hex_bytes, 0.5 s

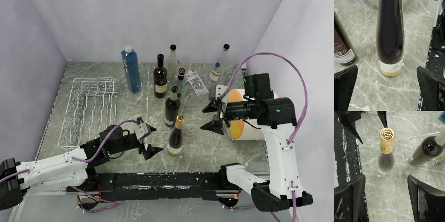R 149 585 331, -87 47 16, 15 -6 99, 60. L -12 741 323, 92 16 35, 35 0 -94, 86. Camera 931, 3 85 52, 100 -4 0

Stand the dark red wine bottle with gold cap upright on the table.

done
